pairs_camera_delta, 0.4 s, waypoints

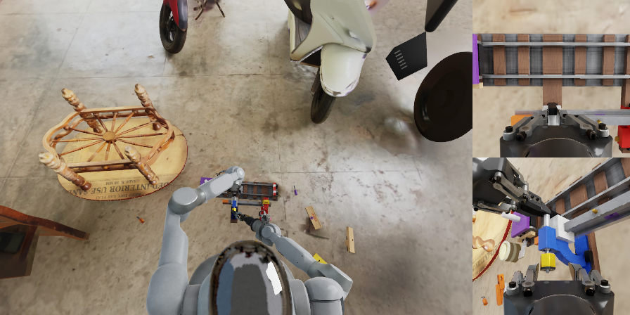R -7 325 1441, -62 -19 76, 67 39 64, 48. L -9 232 1478, -1 48 88, 100 4 -2, 14. Camera 1541, -1 -47 -88

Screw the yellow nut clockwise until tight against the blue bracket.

R: position x=-6 y=-4 z=-6 rotation rx=-0.5 ry=+15.2 rz=-8.5 grip=+1 | L: position x=+0 y=+0 z=+0 grip=-14
